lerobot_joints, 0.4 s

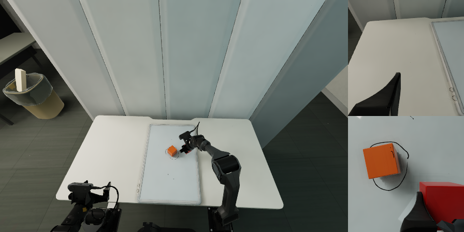R joints 20 113 -71 6 34 -18, 400 -148 88, 26 18 -95, 52 -85 -2, 50. L joints -1 3 -30 0 62 3, 113 304 288, 84 1 -55, -4 -100 -8, 100. Camera -74 -52 1000, 65 0 -76, -1 -100 0
{"right_j1.pos": 20.0, "right_j2.pos": 113.4, "right_j3.pos": -71.2, "right_j4.pos": 6.3, "right_j5.pos": 34.0, "right_j6.pos": -18.5, "right_grip.pos": 50, "left_j1.pos": -0.7, "left_j2.pos": 2.8, "left_j3.pos": -30.1, "left_j4.pos": 0.4, "left_j5.pos": 62.0, "left_j6.pos": 3.3, "left_grip.pos": 100}

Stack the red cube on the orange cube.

{"right_j1.pos": 28.8, "right_j2.pos": 116.6, "right_j3.pos": -84.4, "right_j4.pos": 4.5, "right_j5.pos": 43.9, "right_j6.pos": -17.2, "right_grip.pos": 45, "left_j1.pos": -0.7, "left_j2.pos": 2.8, "left_j3.pos": -30.1, "left_j4.pos": 0.4, "left_j5.pos": 62.0, "left_j6.pos": 3.3, "left_grip.pos": 100}
